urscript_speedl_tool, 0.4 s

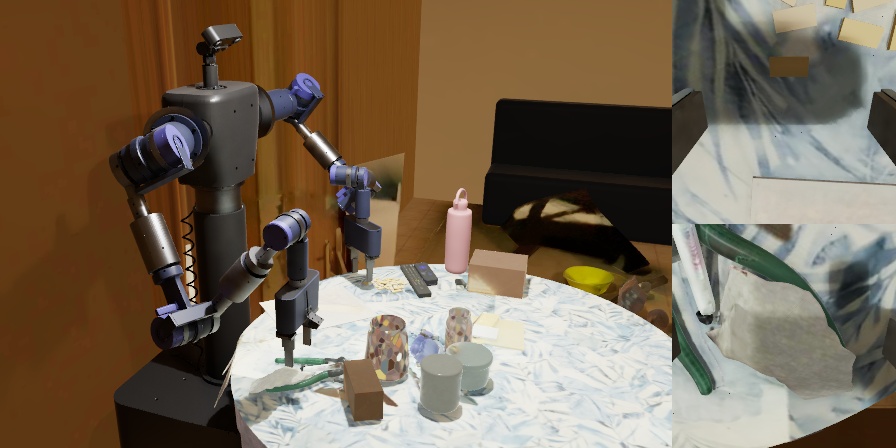R -85 780 1305, -1 100 1, -36 1 -93, 90. L 80 839 1859, 1 100 0, 53 0 -85, 71. Camera 878, 0 34 94, 100 0 0

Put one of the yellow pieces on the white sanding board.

speedl(in_tool([0.000, 0.000, 0.000, 0.00, 0.00, 0.00]), a=5) # right
rq_move(1) # right
speedl(in_tool([0.002, 0.001, 0.008, 0.00, 0.00, 0.00]), a=5) # left
rq_move(176) # left
